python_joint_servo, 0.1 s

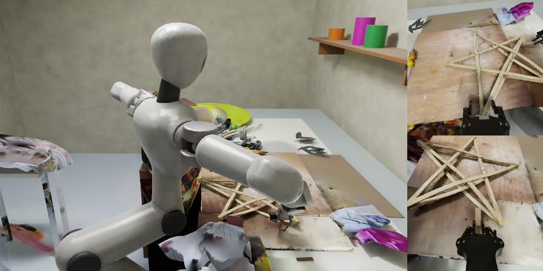R joints 87 79 -126 -107 50 5 19, 365 -230 53, 34 57 -75, 90 -44 8, 16. L joints -60 87 89 -133 -83 35 18, 320 220 110, 43 -31 -85, -57 -82 1, 59. Camera -434 -1036 818, 46 82 -35, 87 -49 0
right.servo_j([1.515, 1.384, -2.199, -1.874, 0.876, 0.094, 0.330])
right.gripper.move(0.016)
left.servo_j([-1.045, 1.511, 1.562, -2.324, -1.455, 0.617, 0.310])
left.gripper.move(0.059)

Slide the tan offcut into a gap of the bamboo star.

right.servo_j([1.482, 1.315, -2.209, -1.913, 0.887, 0.109, 0.240])
right.gripper.move(0.010)
left.gripper.move(0.060)
